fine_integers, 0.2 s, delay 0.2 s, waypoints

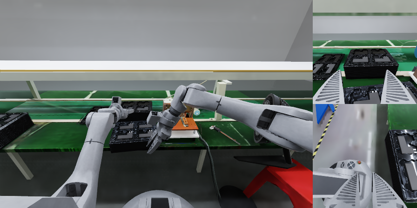R 242 56 146, -6 47 -88, 99 12 0, 36. L 520 249 211, 91 3 -42, 3 -100 -1, 119. Base. Camera -240 27 657, 89 -1 -46, 0 -100 1
24222,5601,14621,-18147,-20537,-4559,3591,51987,24858,21142,-26266,-285,-16738,11920,0,0,0

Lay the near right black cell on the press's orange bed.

24253,5582,14622,-18151,-20518,-4488,3711,51988,24859,21138,-26266,-285,-16737,11920,2017,341,0
